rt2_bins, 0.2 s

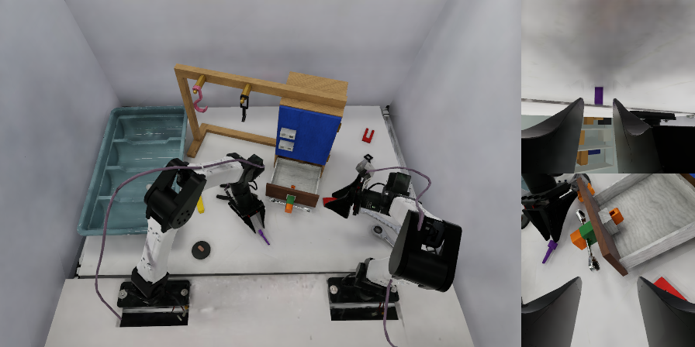R 256 -236 106, 46 86 -24, 76 -52 -39, 59. L 202 4 24, -35 -22 -91, 55 -84 -1, 32. Camera -167 10 942, 53 -2 -85, -2 -100 1

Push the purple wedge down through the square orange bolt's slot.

0 128 128 128 128 128 128 91 127 127 123 128 128 127 167
